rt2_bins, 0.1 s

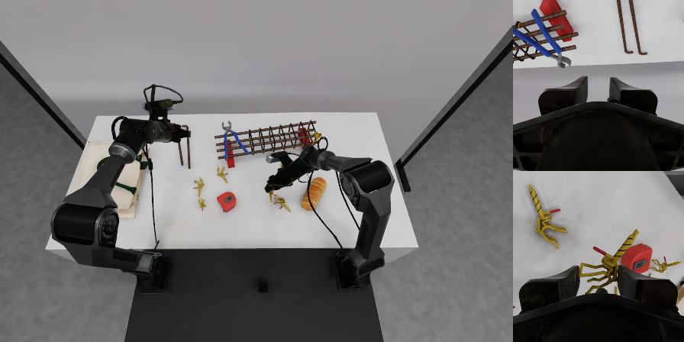R 293 -70 116, -4 51 -86, -46 75 47, 42. L 393 255 306, 59 -12 -80, 12 99 -6, 26. Camera -161 3 1003, 51 -1 -86, -1 -100 1

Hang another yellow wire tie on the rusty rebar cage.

0 129 127 129 130 131 123 163 126 121 127 126 128 126 191
